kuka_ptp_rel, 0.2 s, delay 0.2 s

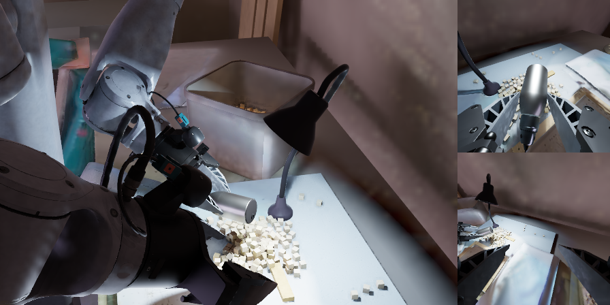R joints 14 57 -9 -129 55 31 50, 251 -389 286, 75 34 -57, 40 -92 -1, 82. L joints -6 -77 58 -131 -99 -39 63, 303 -35 88, 65 -46 -60, -56 -83 3, 44. Camera 151 -793 655, 18 84 -51, 98 -21 0

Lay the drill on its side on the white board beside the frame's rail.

L: PTP_REL {A1 -1.83, A2 -7.11, A3 4.58, A4 1.61, A5 2.59, A6 0.30, A7 -8.82}
L: GRIP(0.0)
